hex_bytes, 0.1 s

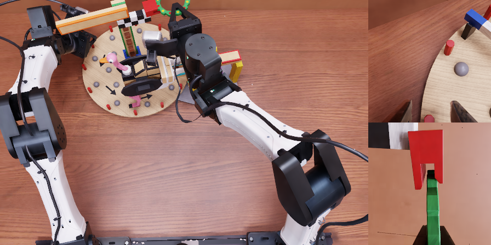R -8 594 477, -28 2 96, -8 -100 0, 6. L -282 826 560, 33 69 64, 90 -2 -44, 30. Camera 895, 1 95 33, 100 -1 0

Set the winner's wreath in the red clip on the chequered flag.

82D8007F680D81A7F8FFE800800800800800800AAC
